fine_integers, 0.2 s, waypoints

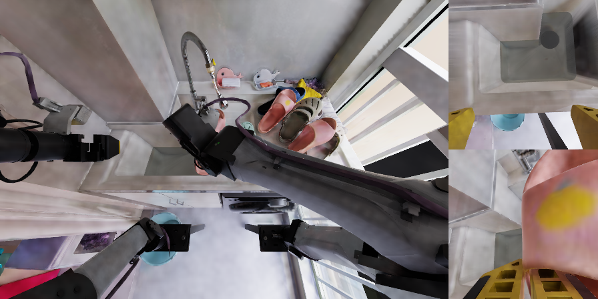R 305 93 202, 69 31 -65, -1 -90 -45, 4. L 232 357 249, 50 -1 -87, -1 -100 1, 94. Camera 53 -1 556, 49 0 -87, 0 -100 0
30506,9322,20174,-25124,2559,-10074,383,23228,35667,24933,30284,-113,8023,9367

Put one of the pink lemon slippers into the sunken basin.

35886,19080,13075,-26175,1141,-8422,0,23245,35646,24946,30341,-7,7919,9401
